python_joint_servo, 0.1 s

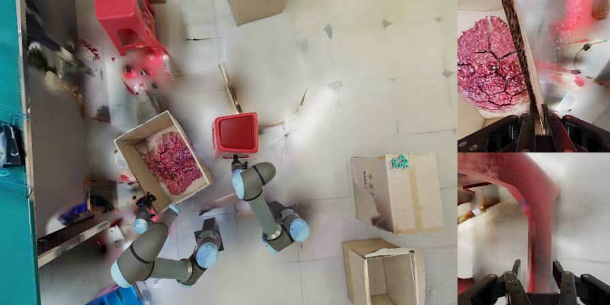R joints 105 -21 121 -212 -101 -65, 477 -50 125, 39 -8 -92, -90 18 -40, 52. L joints 124 -48 135 -205 -103 25, 383 607 308, 50 7 -87, -10 99 2, 12. Camera 485 86 1799, 3 -6 -100, -24 -97 5
right.servo_j([1.830, -0.368, 2.111, -3.706, -1.758, -1.135])
right.gripper.move(0.052)
left.servo_j([2.156, -0.846, 2.363, -3.575, -1.806, 0.440])
left.gripper.move(0.012)

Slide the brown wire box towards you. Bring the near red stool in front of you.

right.servo_j([1.838, -0.415, 2.154, -3.692, -1.759, -1.127])
right.gripper.move(0.064)
left.gripper.move(0.000)
